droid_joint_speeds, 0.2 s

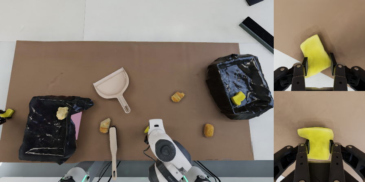R joints 21 -2 20 -146 -1 145 -5, 332 -100 15, 0 0 -100, 75 -66 1, 41. L joints 19 18 21 -119 -11 136 108, 423 813 13, -1 0 -100, -83 -56 0, 41. Camera 474 6 761, 14 -2 -99, 0 -100 2

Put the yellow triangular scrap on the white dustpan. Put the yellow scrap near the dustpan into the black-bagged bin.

[0.01, -0.15, 0.00, 0.00, 0.09, -0.15, -0.07, 1.00, -0.02, -0.12, 0.03, 0.04, 0.08, -0.15, -0.05, 0.99]
